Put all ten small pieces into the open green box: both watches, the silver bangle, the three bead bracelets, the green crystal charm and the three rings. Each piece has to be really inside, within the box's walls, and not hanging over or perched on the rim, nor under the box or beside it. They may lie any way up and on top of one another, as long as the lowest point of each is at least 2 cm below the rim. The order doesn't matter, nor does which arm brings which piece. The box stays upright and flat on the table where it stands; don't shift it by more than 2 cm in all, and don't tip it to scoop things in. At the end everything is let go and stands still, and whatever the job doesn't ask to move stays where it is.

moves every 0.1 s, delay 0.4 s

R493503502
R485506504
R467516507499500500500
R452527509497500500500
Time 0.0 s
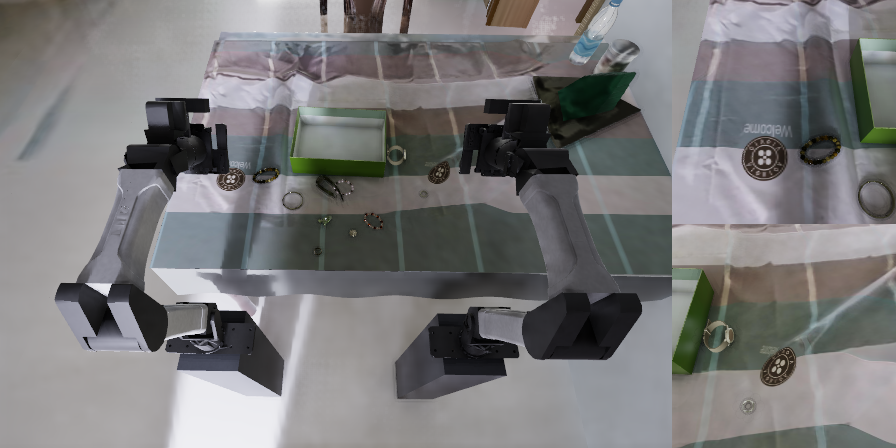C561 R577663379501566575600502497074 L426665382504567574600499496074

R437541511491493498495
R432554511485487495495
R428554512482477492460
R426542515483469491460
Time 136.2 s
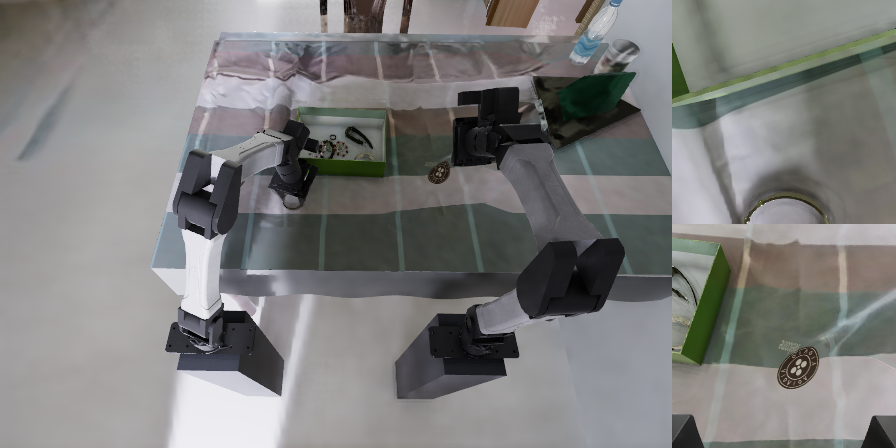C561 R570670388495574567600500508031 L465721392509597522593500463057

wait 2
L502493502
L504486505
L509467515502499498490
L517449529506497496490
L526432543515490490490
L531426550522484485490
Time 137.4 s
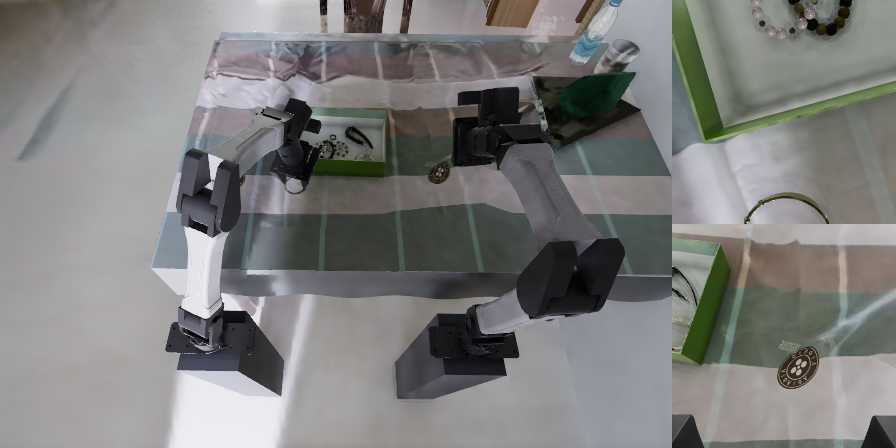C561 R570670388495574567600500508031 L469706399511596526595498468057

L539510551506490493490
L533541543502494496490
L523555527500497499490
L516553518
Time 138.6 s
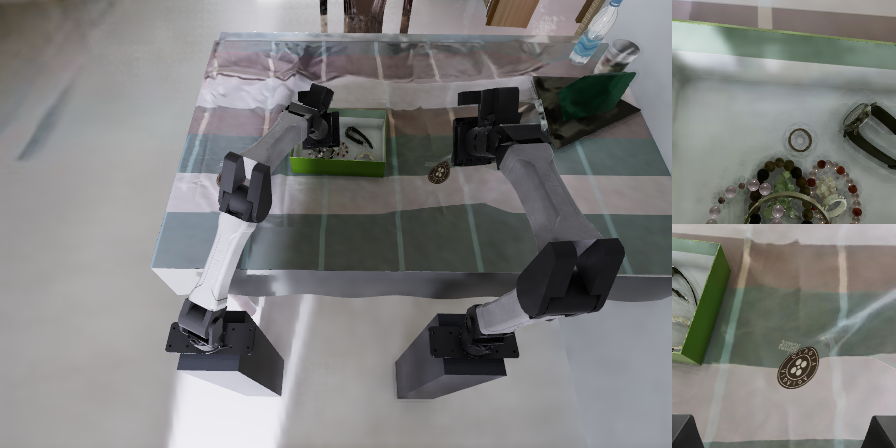C561 R570670388495574567600500508031 L489715435517581556598484493057

L506501494499501499515
L507497495
L506497496
L505494498
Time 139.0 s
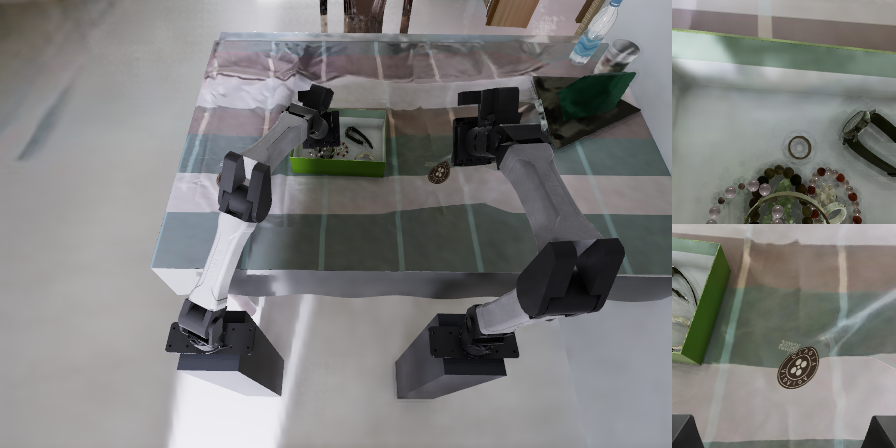C561 R570670388495574567600500508031 L489715436517580557598484493065

L503491501
L501491502
L501492502
L501492502
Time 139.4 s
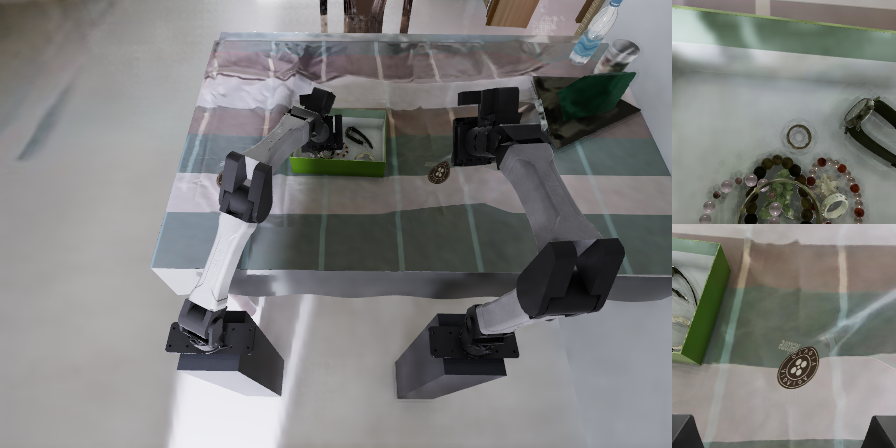C561 R570670388495574567600500508031 L490717434517581556598484493071

L500492501
L500493501
L500493501
L500495501
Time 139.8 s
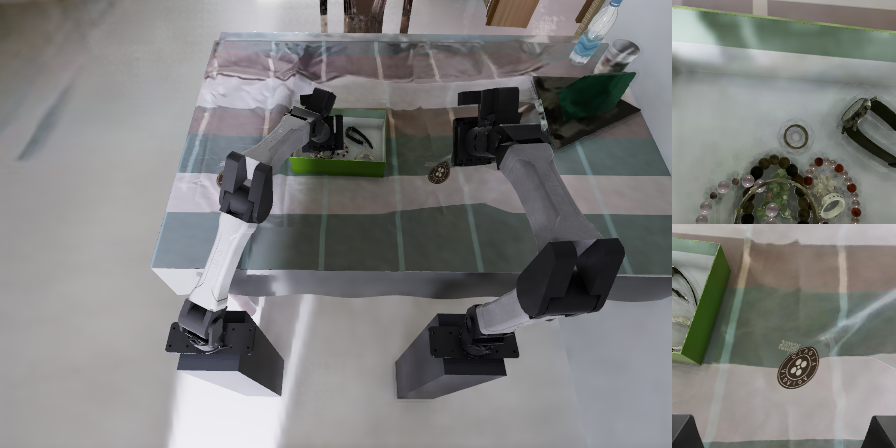C561 R570670388495574567600500508031 L491717434517581556598484493071

L500498501
hold
hold
hold
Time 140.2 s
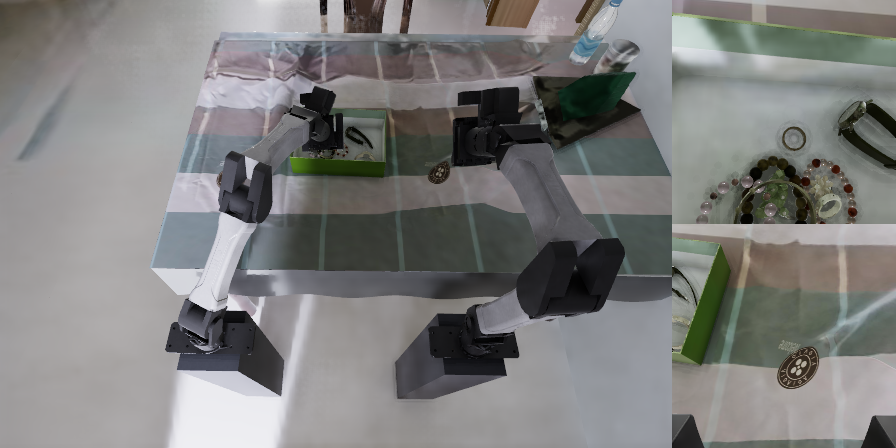C561 R570670388495574567600500508031 L491716434518581556598483493071

L499491499
L498481498501500500500
L492458492503500500500
L487436488505500500500
L471429477507501503500
L458434470510501507500
L445454462510502511500
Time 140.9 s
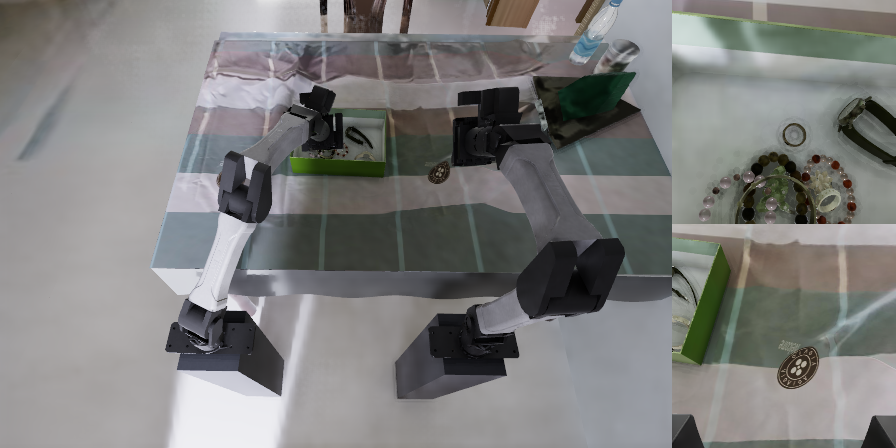C561 R570670388495574567600500508031 L490714433518581556598483493071

L433471461509502515500
L424484460506500516500
L422488461504500514500
L425488462502500511500
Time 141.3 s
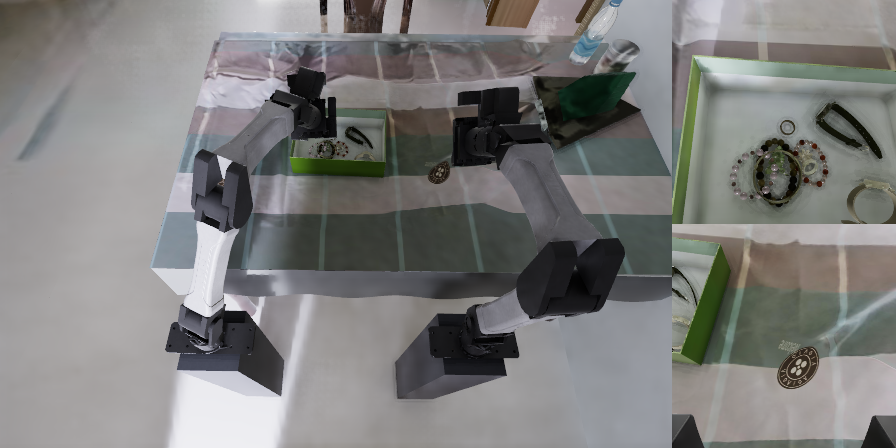C561 R570670388495574567600500508031 L485690424520576562598483489071

L429486462501500508500
L439488466499501506500
L448492467497502505500
L461497474496503504500
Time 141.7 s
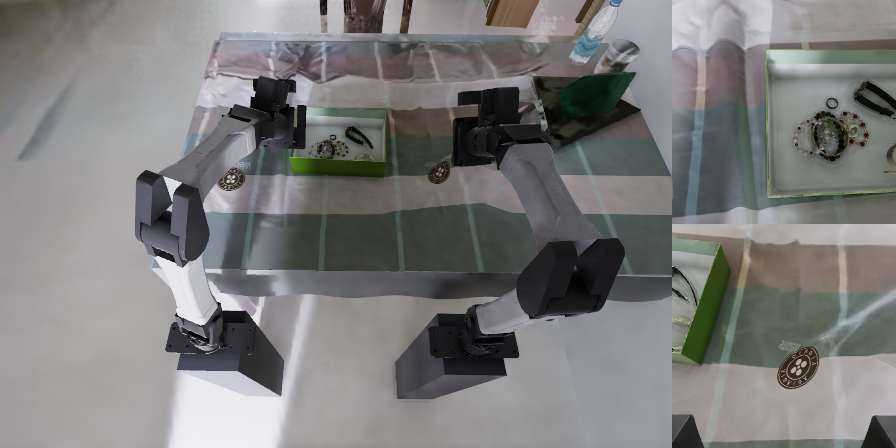C561 R570670388495574567600500508031 L463680408513572568599494488071

L469500478495503503500
L479503486495503502500
L485505490496503502500
L491508495496503502500
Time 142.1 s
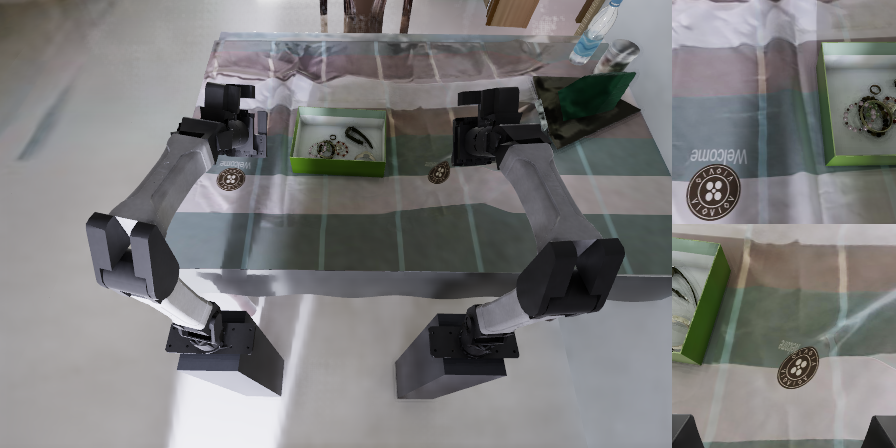C561 R570670388495574567600500508031 L443672396508571570600499490071

L494510497496502502500
L495511498496501502500
L495511498496500502500
L495511498496500502500
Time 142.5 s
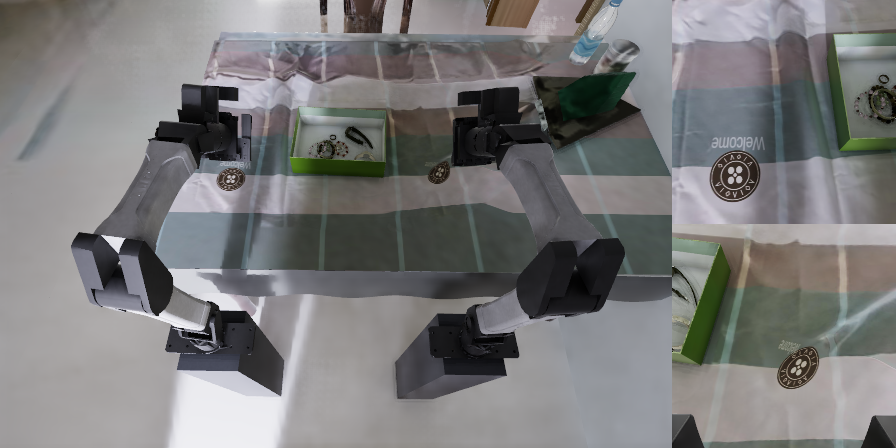C561 R570670388495574567600500508031 L437669392509572569599499489071

L495510498496500502500
L495509499497500501500
L497508500
L499507501
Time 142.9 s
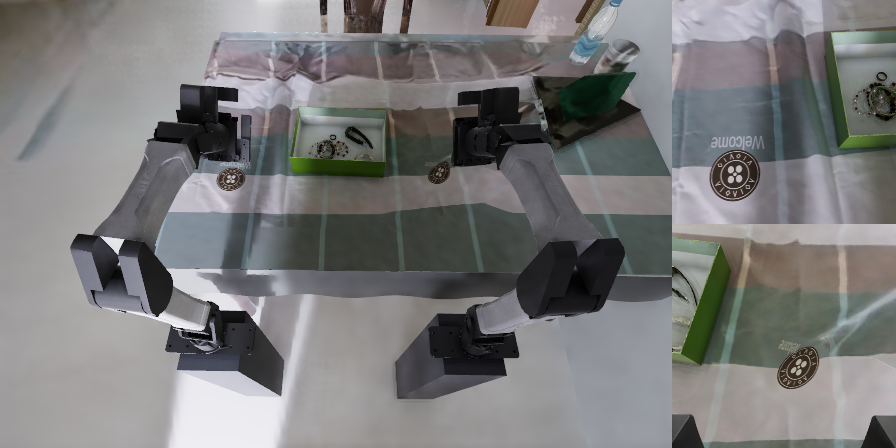C561 R570670388495574567600500508031 L436669391509572569599499487071

L500504501
L501503502
L501503502
L500502501
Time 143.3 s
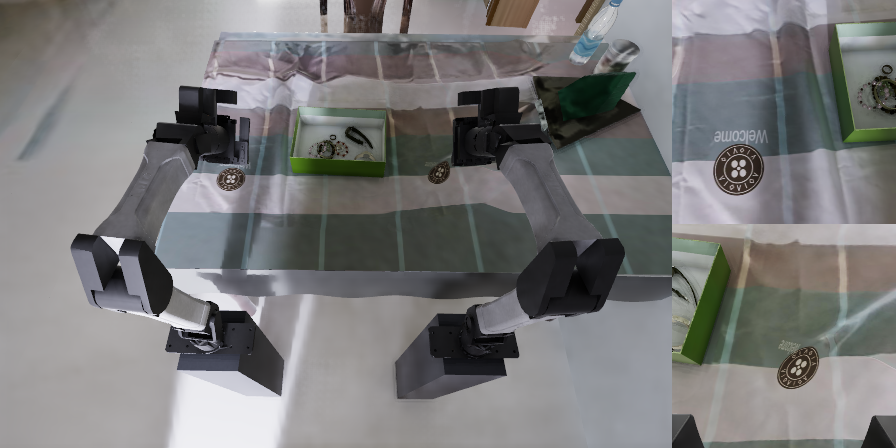C561 R570670388495574567600500508031 L435671391508573568599500488071

hold
hold
hold
hold
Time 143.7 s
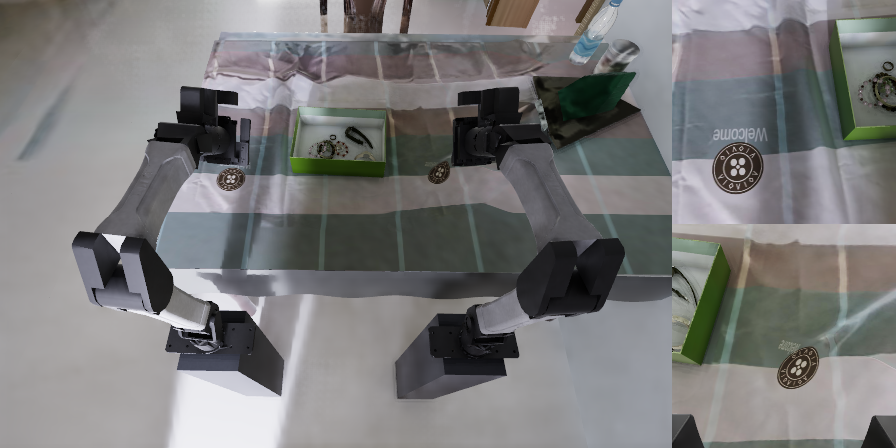C561 R570670388495574567600500508031 L435672391508574567599500487071

hold
hold
hold
hold
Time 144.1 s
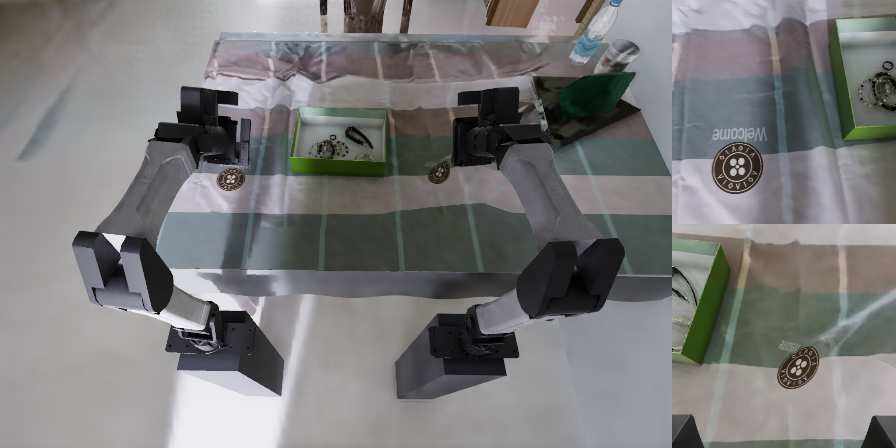C561 R570670388495574567600500508031 L435672391509574567599500487071

hold
hold
hold
hold
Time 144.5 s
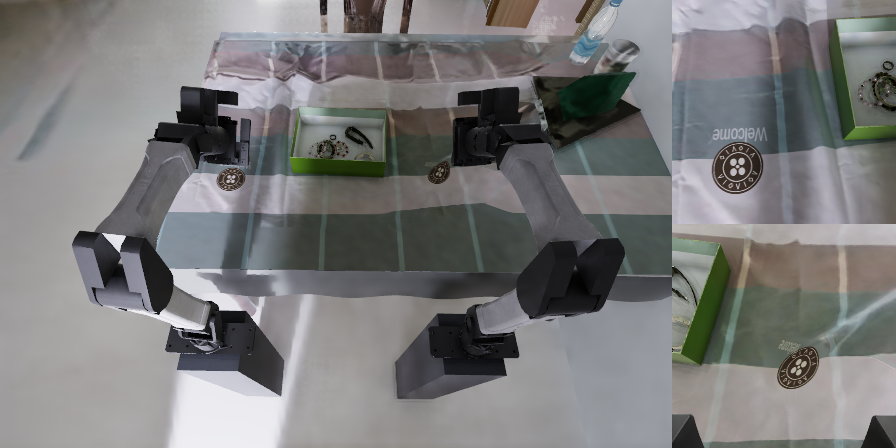C561 R570670388495574567600500508031 L435672391509574567599500487071

hold
hold
hold
hold
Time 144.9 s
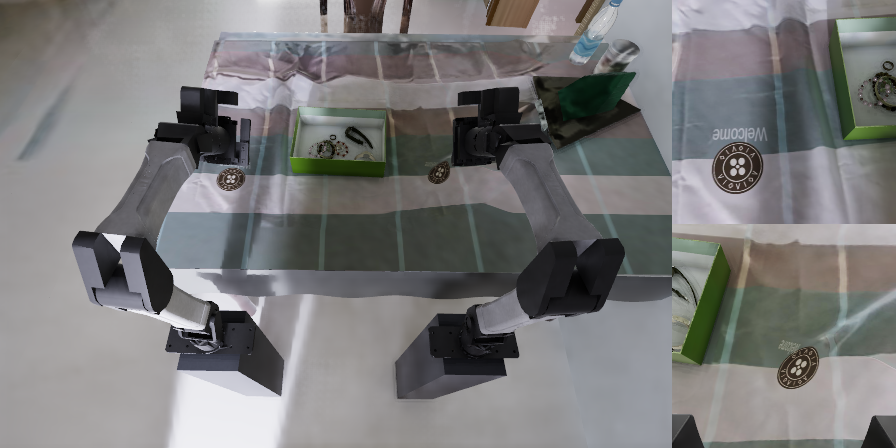C561 R570670388495574567600500508031 L435672391509574567599500487071

done
